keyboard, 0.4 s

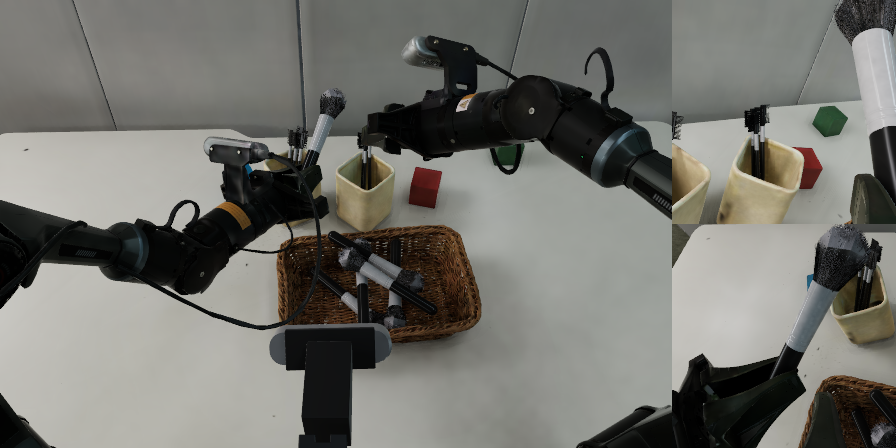R 64 500 584, -59 60 54, 81 44 39, 50. L -39 576 595, 59 17 79, 79 -32 -52, 17. Camera 834, 0 75 66, 100 0 0

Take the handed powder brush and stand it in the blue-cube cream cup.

R> a36 f2 w27 k6 e3 j7 x1 L> a12 r6 w4 i5 q1 l2 x17
